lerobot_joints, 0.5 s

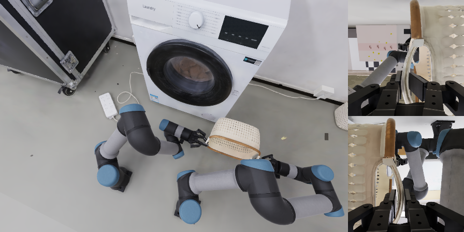R joints -245 -50 72 -22 -69 0, 377 -524 254, -7 100 0, -100 -7 -1, 11. L joints -227 -51 117 -245 -137 180, 376 -218 248, -6 -100 0, 100 -6 0, 11. Camera 61 -133 1214, 39 15 -91, 36 -93 0
{"right_j1.pos": -244.9, "right_j2.pos": -49.7, "right_j3.pos": 71.6, "right_j4.pos": -21.7, "right_j5.pos": -68.5, "right_j6.pos": -0.2, "right_grip.pos": 12, "left_j1.pos": -227.0, "left_j2.pos": -51.4, "left_j3.pos": 116.7, "left_j4.pos": -244.9, "left_j5.pos": -136.7, "left_j6.pos": 180.2, "left_grip.pos": 13}

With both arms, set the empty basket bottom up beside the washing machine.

{"right_j1.pos": -243.6, "right_j2.pos": -41.9, "right_j3.pos": 56.6, "right_j4.pos": -25.8, "right_j5.pos": -74.4, "right_j6.pos": -40.4, "right_grip.pos": 0, "left_j1.pos": -227.9, "left_j2.pos": -49.0, "left_j3.pos": 106.7, "left_j4.pos": -219.9, "left_j5.pos": -142.4, "left_j6.pos": 237.8, "left_grip.pos": 0}
